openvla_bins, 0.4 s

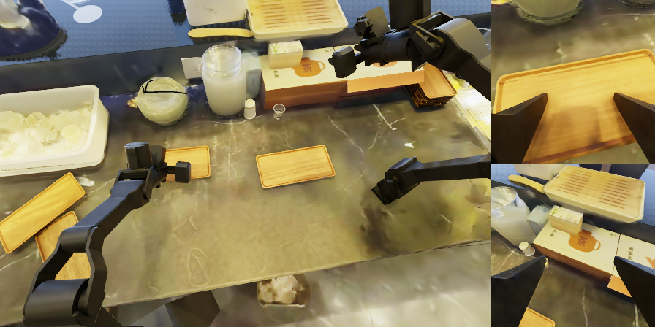R 267 -294 633, -38 -31 87, 86 -48 20, 86. L -255 3 777, 5 -27 96, 100 7 -3, 85. Camera 732, 0 -42 -91

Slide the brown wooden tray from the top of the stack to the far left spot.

128 128 128 128 128 128 254 143 133 126 127 128 124 255
